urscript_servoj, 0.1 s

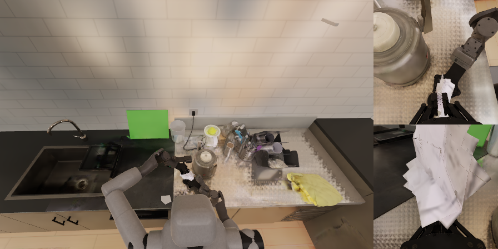R joints -2 9 -17 -85 1 2 33, 462 13 40, 62 75 -21, 77 -64 0, 3. L joints -91 39 98 -88 -58 29 -48, 453 6 192, 1 -67 -74, -100 -1 0, 9. Camera -90 47 1247, 69 -3 -72, -3 -100 2
servoj([-0.0313, 0.1565, -0.2981, -1.4865, 0.0198, 0.0276, 0.5707]) # right
rq_move(245) # right
servoj([-1.5903, 0.6824, 1.7084, -1.5400, -1.0081, 0.5056, -0.8332]) # left
rq_move(225) # left

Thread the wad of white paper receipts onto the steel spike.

rq_move(255) # right
servoj([-1.5861, 0.6432, 1.7153, -1.4609, -0.9950, 0.4781, -0.8678]) # left
rq_move(255) # left
